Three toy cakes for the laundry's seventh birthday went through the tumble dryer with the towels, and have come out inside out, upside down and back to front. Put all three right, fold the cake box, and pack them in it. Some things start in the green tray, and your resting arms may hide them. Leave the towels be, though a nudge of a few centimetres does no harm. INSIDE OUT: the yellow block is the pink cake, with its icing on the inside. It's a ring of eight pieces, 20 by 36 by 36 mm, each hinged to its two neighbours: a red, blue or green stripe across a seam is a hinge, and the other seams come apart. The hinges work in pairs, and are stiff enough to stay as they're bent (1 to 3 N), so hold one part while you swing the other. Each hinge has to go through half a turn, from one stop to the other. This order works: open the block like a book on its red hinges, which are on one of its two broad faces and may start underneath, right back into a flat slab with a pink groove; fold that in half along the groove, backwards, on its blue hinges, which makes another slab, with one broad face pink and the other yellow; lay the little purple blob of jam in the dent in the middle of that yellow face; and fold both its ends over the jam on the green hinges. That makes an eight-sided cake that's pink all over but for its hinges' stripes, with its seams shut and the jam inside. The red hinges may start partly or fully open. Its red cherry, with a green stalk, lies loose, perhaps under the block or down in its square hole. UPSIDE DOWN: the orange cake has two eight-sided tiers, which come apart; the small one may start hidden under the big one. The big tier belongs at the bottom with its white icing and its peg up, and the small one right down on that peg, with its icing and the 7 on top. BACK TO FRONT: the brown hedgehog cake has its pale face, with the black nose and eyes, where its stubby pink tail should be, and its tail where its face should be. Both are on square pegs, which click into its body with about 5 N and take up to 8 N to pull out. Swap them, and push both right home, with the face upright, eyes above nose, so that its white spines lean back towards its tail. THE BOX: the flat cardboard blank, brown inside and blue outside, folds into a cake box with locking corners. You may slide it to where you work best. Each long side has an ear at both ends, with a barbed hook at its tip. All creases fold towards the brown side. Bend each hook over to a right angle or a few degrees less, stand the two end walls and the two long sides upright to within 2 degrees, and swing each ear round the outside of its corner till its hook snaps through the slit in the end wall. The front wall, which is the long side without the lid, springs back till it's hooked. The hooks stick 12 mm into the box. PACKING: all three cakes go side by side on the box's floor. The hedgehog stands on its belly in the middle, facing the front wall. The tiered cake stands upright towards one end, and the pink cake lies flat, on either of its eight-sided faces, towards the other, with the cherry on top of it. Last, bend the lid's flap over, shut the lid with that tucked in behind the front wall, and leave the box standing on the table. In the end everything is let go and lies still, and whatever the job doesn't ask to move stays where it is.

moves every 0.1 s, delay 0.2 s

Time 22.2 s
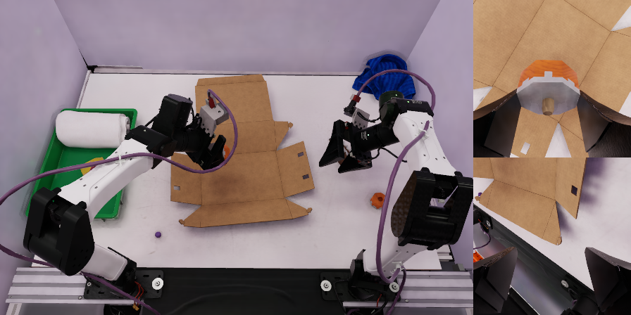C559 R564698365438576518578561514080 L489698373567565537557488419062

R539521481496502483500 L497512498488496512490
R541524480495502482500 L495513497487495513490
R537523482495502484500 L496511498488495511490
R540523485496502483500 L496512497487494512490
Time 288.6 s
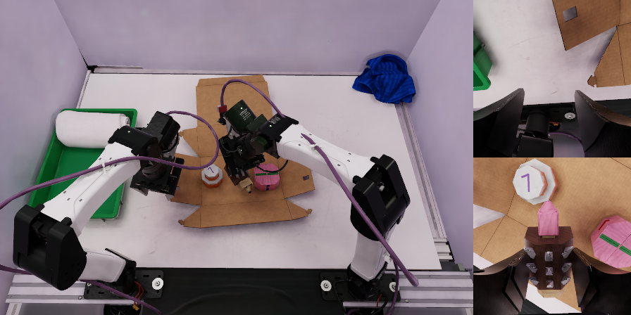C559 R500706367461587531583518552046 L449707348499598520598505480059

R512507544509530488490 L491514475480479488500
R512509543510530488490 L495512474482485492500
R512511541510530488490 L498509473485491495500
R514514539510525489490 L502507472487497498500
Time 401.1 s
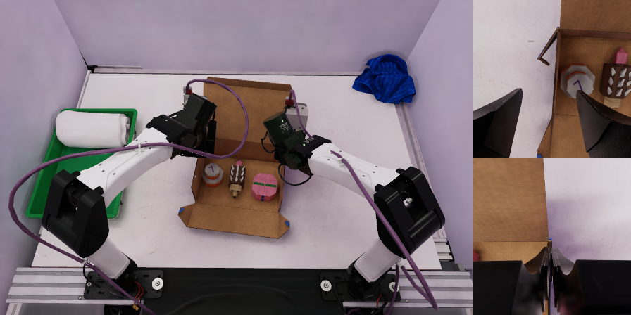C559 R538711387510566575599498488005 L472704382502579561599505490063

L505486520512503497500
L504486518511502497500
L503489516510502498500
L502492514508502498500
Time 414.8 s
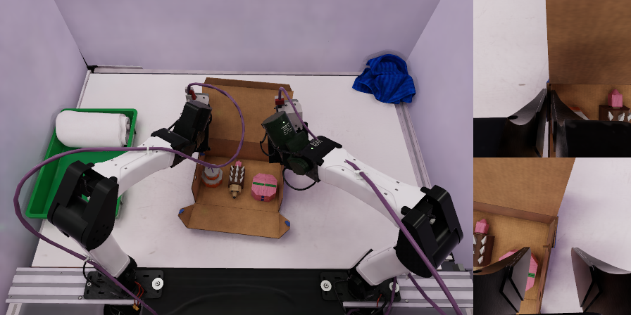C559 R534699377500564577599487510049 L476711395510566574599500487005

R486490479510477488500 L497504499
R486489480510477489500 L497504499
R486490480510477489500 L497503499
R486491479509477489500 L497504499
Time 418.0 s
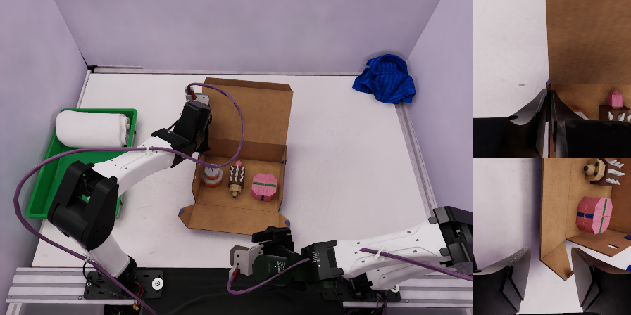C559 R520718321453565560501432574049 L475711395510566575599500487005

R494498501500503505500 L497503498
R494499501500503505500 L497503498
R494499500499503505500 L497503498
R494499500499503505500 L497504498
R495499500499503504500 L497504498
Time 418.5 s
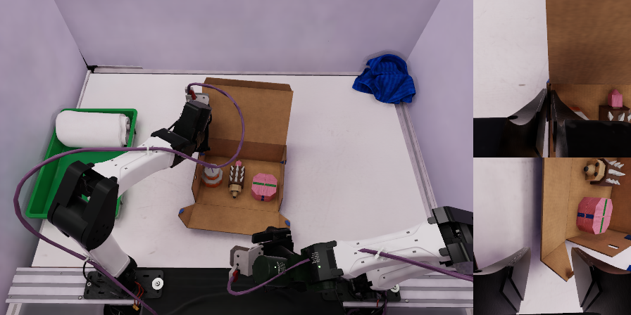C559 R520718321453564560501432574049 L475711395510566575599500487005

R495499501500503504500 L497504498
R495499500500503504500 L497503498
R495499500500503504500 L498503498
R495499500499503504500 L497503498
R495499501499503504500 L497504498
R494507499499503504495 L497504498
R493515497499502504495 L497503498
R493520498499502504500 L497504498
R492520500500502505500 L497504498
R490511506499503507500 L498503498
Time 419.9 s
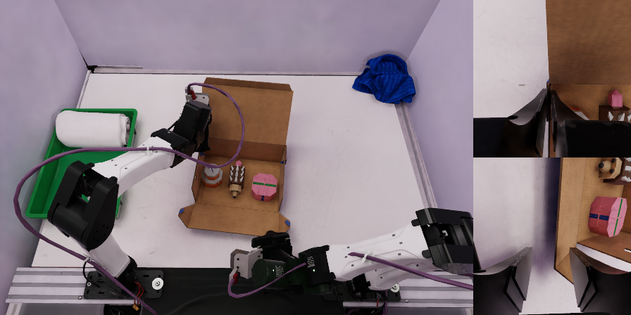C559 R520725322454564561502432573045 L475711395510566575599500487005

R491502508498500505500 L498503498
R491502508498500504500 L498503498
R492502508498500504500 L497503498
R492502506498499504500 L498503498
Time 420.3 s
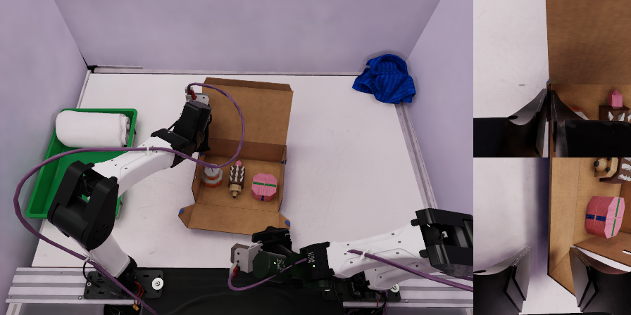C559 R520726325454563562503431573045 L475711395510566575599500487005

R493503503498499504500 L498504498
R492502501498499504500 L497503498
R492500500498500504500 L498503498
R492499500498500504500 L498503498
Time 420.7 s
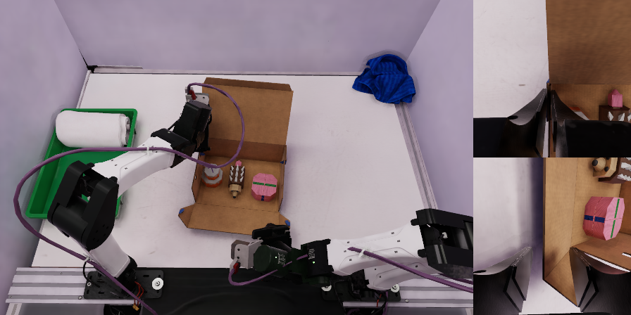C559 R521727327453564562503432573045 L475711395510566575599500487005

R492500500498500504500 L498503498
R493500500498500504500 L498503498
R493500500498501504500 L497503498
R493500501498501504500 L497503498
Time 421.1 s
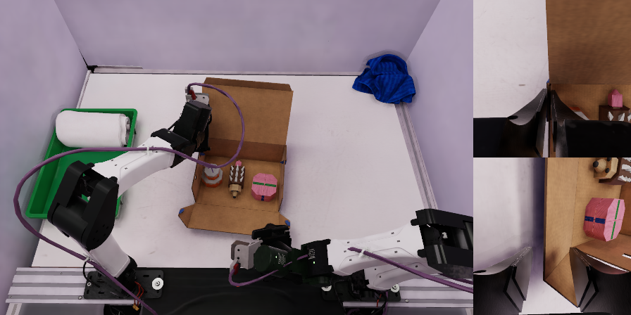C559 R520727327453564561503432573045 L475711395510566575599500487005

R493500501498501504500 L498503498
R493500501498501504500 L498503498
R493500500498501504500 L498503498
R493500500498501504500 L498503498
R493500500499501504500 L498503498
R493500500499501504500 L498503498
R493500500498501504500 L498503498
R494500501498501503500 L498503498
R494500501498501503500 L498503498
R494500500498501503500 L498503498
R494500500499501503500 L498503498
R494500500498501503500 L498503498
R494500500498501503500 L498503498
R494500500498501503500 L498503498
R494500500498501503500 L498503498
R494500500498501503500 L498503498
R494500500499501503500 L498503498
R494498500499501504500 L498503498
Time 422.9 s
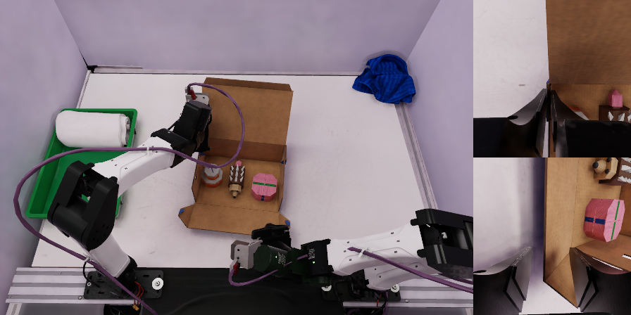C559 R520727327453564561503432573045 L475711395510566575599500487005

R494497500499501504500 L498503498
R495497500499501504500 L498503498
R495497500499501503500 L498503498
R496497500499501503500 L498503498
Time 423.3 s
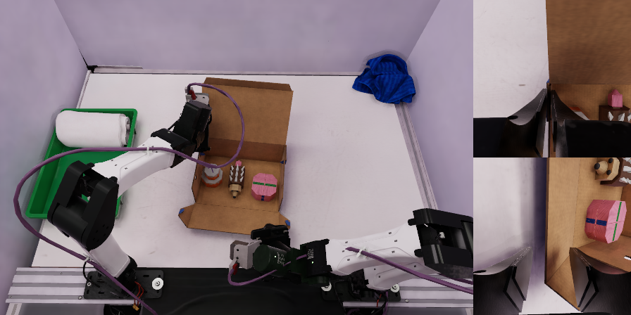C559 R520727327453564561503432573045 L475711395510566575599500487005

R496498500 L498503498
R496495502499501503460 L498503498
R496493503498501503460 L498503498
R497488507496501503468 L498503498
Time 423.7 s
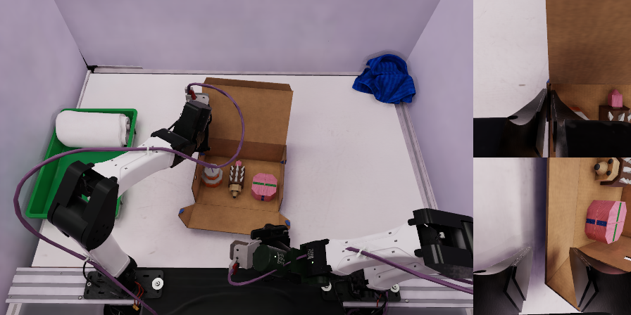C559 R520727327452564561503432573038 L475711395510566575599500487005

R497485508493500503490 L499503498
R497481511489499502491 L499503498
R497479513487499502491 L500503497
R497482514482498502492 L502503497
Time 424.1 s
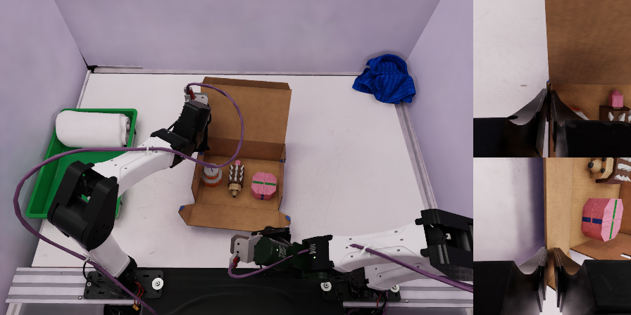C559 R520725330452564560506434575009 L475711395508565575599501488005

R498487513477497502494 L503503496
R498492511473496502496 L503503496498502500496
R499496508470496502500 L503503496497502500496
R498500505470495502500 L503503496497502500496
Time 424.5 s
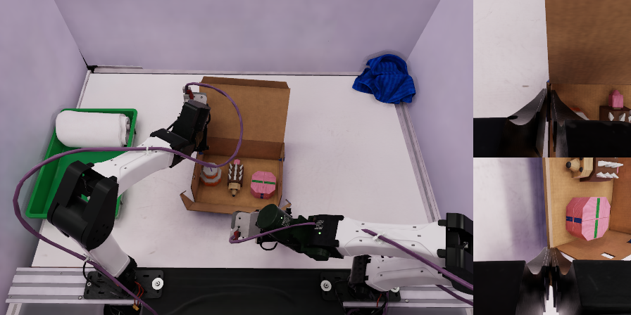C559 R520717338451571550510448585003 L474711396508565575599501489005

R498501503470496502500 L504503496498502500496
R497504498478496501497 L504503496498502500496
R497506496479496502497 L504503496498502500496
R498507496480497501497 L504503496497502500496
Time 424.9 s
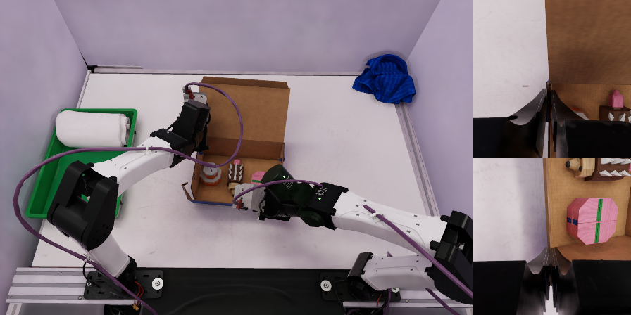C559 R521714343449580531511471595003 L474711396508565575599501489005

R498507497479497502498 L504503496497502500496
R498506497478498502498 L503503496498502500496
R498507496478498502498 L504503496498502500496
R498508495478498502498 L504503496498502500495
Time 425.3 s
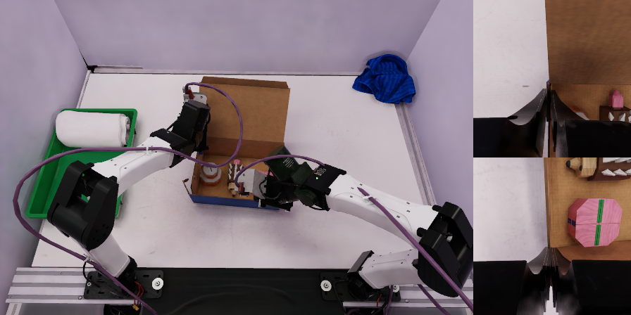C559 R521714346447583520511484598003 L474711396508565575599501489005

R498508493481498502498 L503503496498502500496
R497508489485498501498 L503503496497502500496
R497508487489498501498 L504503496498502500496
R497508486490498501498 L504503496498502500496
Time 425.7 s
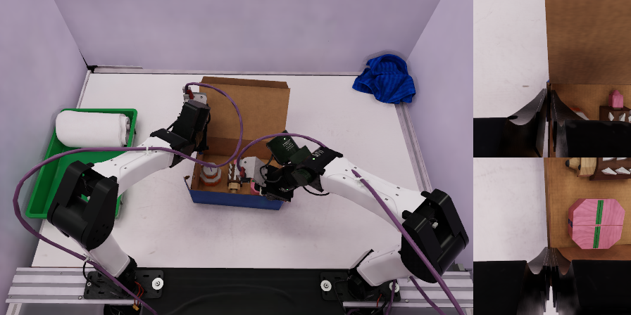C559 R521714349446584510511495599003 L474711396508565575599501489005

R497508486491498501498 L503503496497502500496
R497508486491498501498 L503503496498502500496
R497508486491498501498 L504503496498502500496
R497508486491498501498 L504503496498502500496
R497508486491498501498 L504503496497502500496
R497509486491499501498 L503503496497502500496
R497509486491499501498 L503503496498502500496
R497508486491499501498 L503503496498502500496
R497509486491499501498 L504503496497502500496
R497508486491499501498 L504503496498502500496
R497508487489499501498 L503503496498502500496
R497508489487499501498 L503503496498502500496
R497508489487499501498 L503503496498502500496
R497508488488499501498 L503503496498502500496
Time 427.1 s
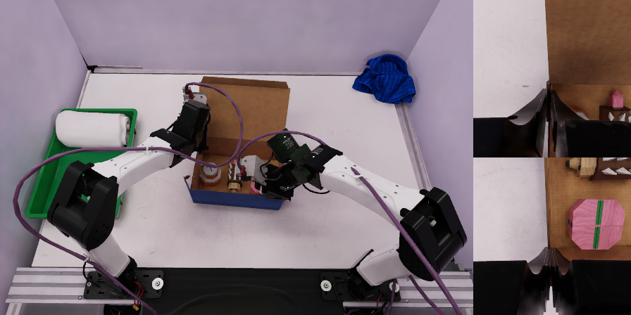C559 R521714349446584509510496599003 L474711396508565575599501489005

R497508486490499501498 L504503496497502500496
R497508486490499501498 L503503496498502500496
R497508486490499500498 L503503496498502500496
R497508486490499500498 L503503496498502500496
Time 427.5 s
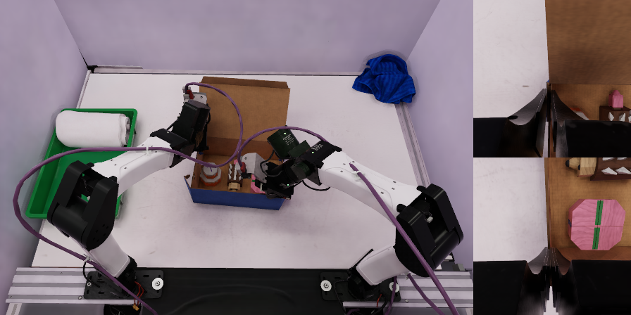C559 R521714349446584507510499599003 L474711396508565575599501489005

R497508486490499501498 L503503496498502500496
R497508486491499500498 L503503496498502500496
R498508486491499500498 L503503496498502500496
R497508486491499500498 L503503496498502500496
R498508487491499500498 L503503496
R498508487491499500498 L503503496
R498508487491499500498 L502502497
R498508486491499500498 L501502498
R498508486491499500498 L501502498
R498508486491499500498 L501502498
R498508487491499501498 L501501498
R498508487491499500498 L501502498
R498508486491499500498 L501501498
R497508486491499500498 L501501499
R498508486491499500498 L501501499
R498508487491499500498 L501501499
R498508487491499500498 L501501498
R498508487491499500498 L501501498
R498508486491499500498 L502501498
R498508486491499500498 L501501498
R498508486491499500498 L501501499
R498508487491499500498
R498508487491499500498 L501501498
R498508487491499500498 L502501498
R498508486491499500498 L502501498
R498508486491499500498 L501501499
R498508486491499500498
R498508487491499500498
R498508487491499500498 L502501498
R498508487491499500498 L502501498
R498508486491499500498 L501501498
R498508486491499500498
R498508487491499500498
R498508487491499500498 L501501499
R498508487491499500498 L501501499
R498508486491499500498 L501501499
R498508486491499500498 L501501499
R498508486491499500498 L501501499
R498508487491499500498 L501501499
R498508487491499500498 L501501499
R498508487491499500498 L501501499
R498508486491499500498 L501501499
R498508486491499500498 L501501499499501501540
R498508486491499500498 L501501499499501501540
R498508487491499500498 L501500500500500500540
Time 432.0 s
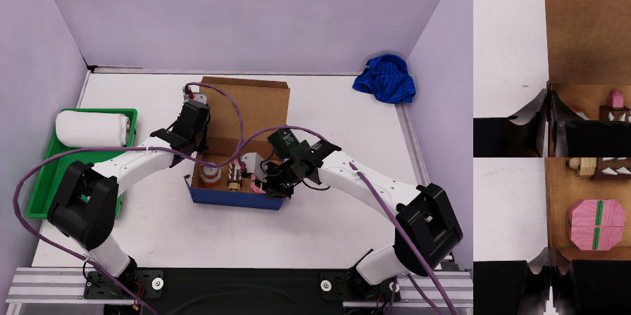C559 R521714349446584506510499599003 L474712395507566574599501489009

R498508487491499500498 L504485512507499497540
R499508487491500500498 L506475519512498495540
R499508487492500500498 L508472522513498495536
R500508487492500500498 L508472522514498495512
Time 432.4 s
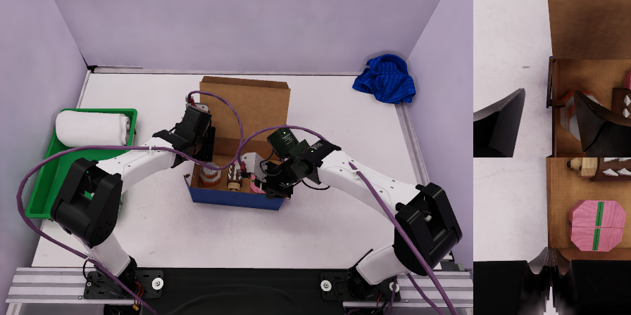C559 R521714349445583505510500600003 L472719389506575565599504487069

R500508487492500500498 L508472522514498495507
R500508487492500500498 L507471523514498495500
R499508487492500500498 L507471523514498495500
R500508487492500500498 L507471523514498495500
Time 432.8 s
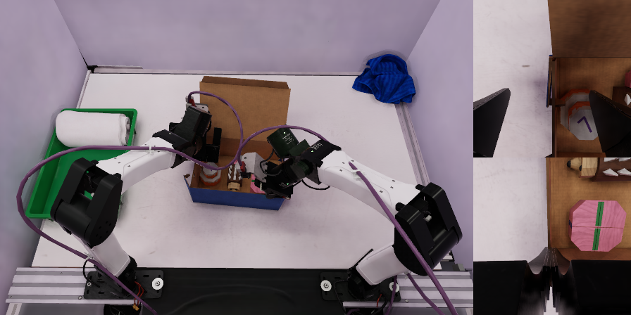C559 R521714349445583505510500600003 L472719389506576565599504487092

R500508488492500500498 L508471523514498495500
R500508488492500500498 L508471523514498495500
R500508487492500500498 L507459523514498495500
R499508487492500500498 L506446524514498495500
R499508487492500500498 L505434521513498495500
R500508488492500500498 L506423520513498494500
R500508488492500500498 L506431518513498494500
R499508487492500500498 L502442502507498495500
R499508487492500500498 L499453487501498496500
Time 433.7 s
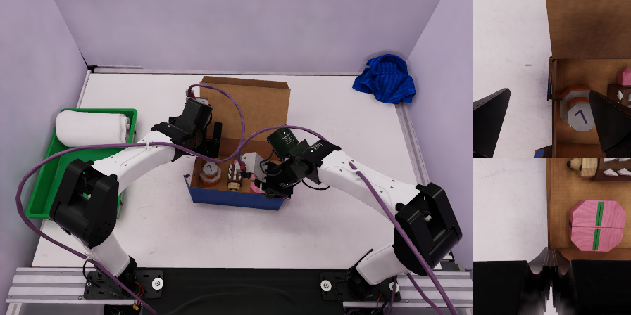C559 R521714349445583505510500600003 L472712389505577564599505487092

R500508487492500500498 L497460474495497496500
R500508488492500500498 L497461469493496495500
R500508488492500500498 L499463477497496494500
R500508488492500500498 L501467475496497495500
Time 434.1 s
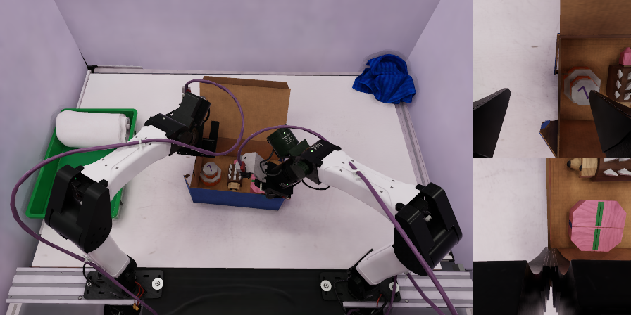C559 R521714349445583505510500600003 L470707382502583556599506487092

R499508487492500500498 L501470477496497495500
R499508487492500500498 L502471479497497495500
R499508487492500500498 L506476486501497494500
R500508488492500500498 L509480493505497494500
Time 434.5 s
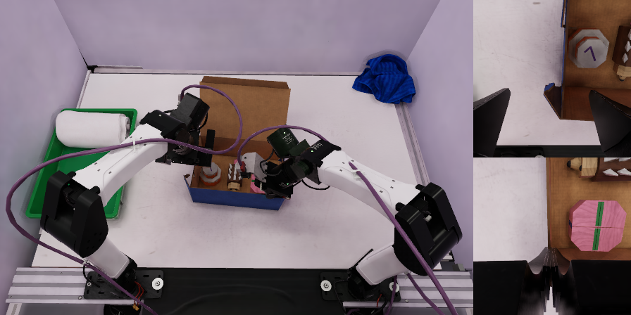C559 R521714349445583505510500600003 L467706370500591541599506488092

R500508488492500500498 L512484499508498493500
R500508488492500500498 L512487503509498494500
R499508487492500500498 L510490505509498494500
R499508487492500500498 L509490507509498495500
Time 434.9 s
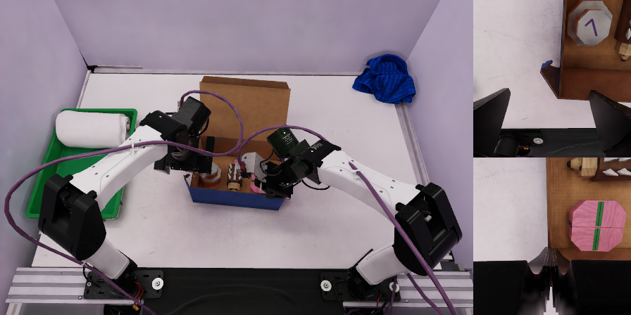C559 R521714349445583505510500600003 L467705364499594535599505489092

R499508487492500500498 L509489508509498494500
R500508488492500500498 L510488509510498494500
R500508488492500500498 L510488509510498494500
R500508487492500500498 L510487511511498494500
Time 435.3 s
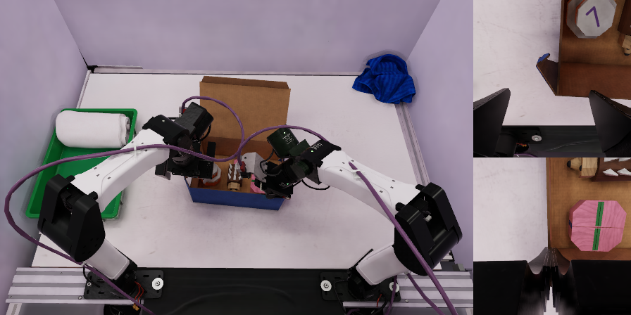C559 R521714349445583505510500600003 L468708360499595532599505489092

R500508487492500500498 L510485513511498494500
R499508487492500500498 L509483515512498494500
R500508487492500500498 L509483517512498494500
R500508488492500500498 L508483517512499494500
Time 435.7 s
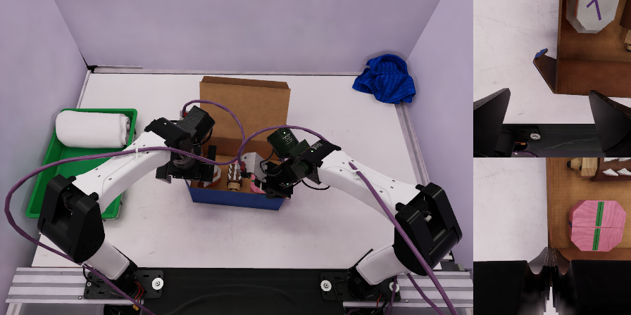C559 R521714349445583505510500600003 L468709359498595531599505490092

R500508487492500500498 L508483517512499494500
R500508488492500500498 L508483517512499494500
R499508487492500500498 L508483517512499494500
R500508488492500500498 L508483517512499494500
R500508487492500500498 L508483517512499494500
R500508488492500500498 L508484516511499494500
R499508487492500500498 L506488514509499496500
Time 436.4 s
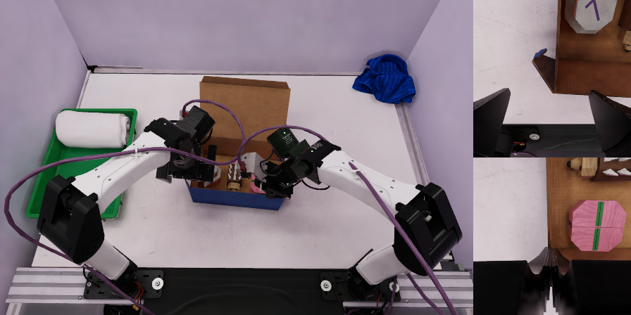C559 R521714349445583505510500600003 L468708359499595532599504490092

R500508487492500500498 L504494511506499498500
R500508488492500500498 L503498509504499499500
R500508488492500500498 L502498508504499500500
R500508487492500500498 L502498508503499500500
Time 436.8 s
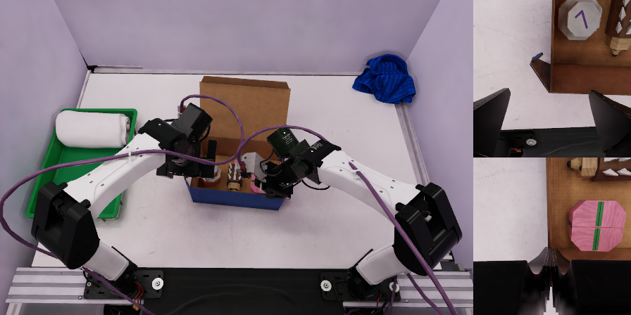C559 R521714349445583505510500600003 L470705361503593537599501490092

R499508487492500500498 L501499507503499500500
R499508487492500500498 L501498507503499500500
R500508488492500500498 L501498507503499500500
R500508487492500500498 L502498507503499500500
R500508488492500500498 L501498507503499500500
R500508487492500500498 L501498507503499500500
R500508488492500500498 L501498507503499500500
R500508487492500500498 L502498507503499500500
R500508488492500500498 L501499507503499500500
R499508487492500500498 L501499507503499500500
R500508487492500500498 L501499506
R500508488492500500498 L501499505
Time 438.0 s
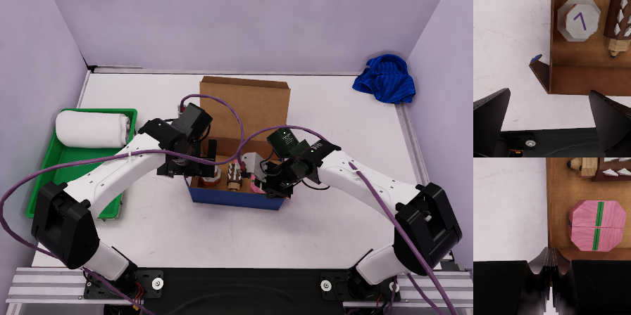C559 R521714349445583505510500600003 L470705362504592538599500490092

R500508488492500500498 L500499505
R500508487492500500498 L500499505
R499508487492500500498 L500506506
R499508487492500500498 L500511507
R500508488492500500498 L500512507
R500508488492500500498 L500512507
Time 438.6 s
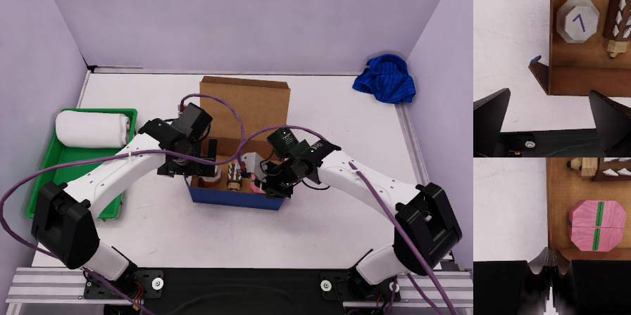C559 R521714349445583505510500600003 L470705362504592539599500490092

R500508488492500500498 L501511508
R499508487492500500498 L501512507
R499508487492500500498 L501512506
R500508487492500500498 L501511505
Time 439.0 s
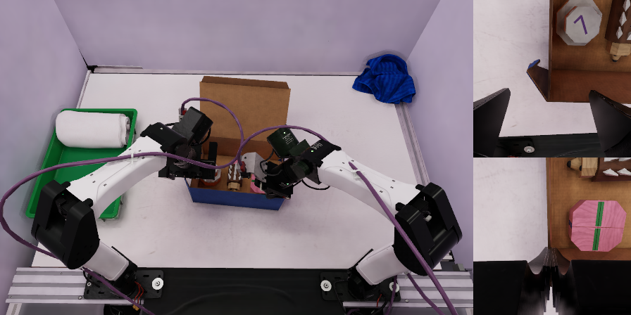C559 R521714349445583505510500600003 L470709362504592539599500490092

R500508488492500500498 L501511504
R500508488492500500498 L500512503
R500508487492500500498 L500509504
R499508487492500500498 L500506505
